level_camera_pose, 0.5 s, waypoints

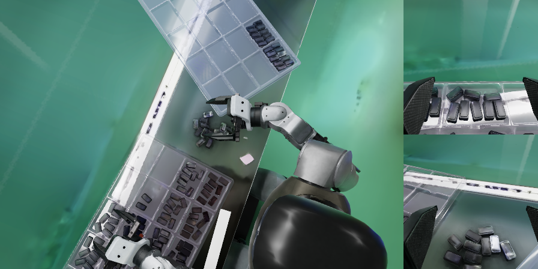R 19 769 210, -96 29 5, 8 7 99, 82. L -227 775 -55, -82 30 49, 51 -4 86, 82. Camera 881, 0 98 22, 100 0 0
R505692302404529505508507599082 L443694236418530549551496586082

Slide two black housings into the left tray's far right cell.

R512693314411538525529504596060 L444693231419530549551496586028
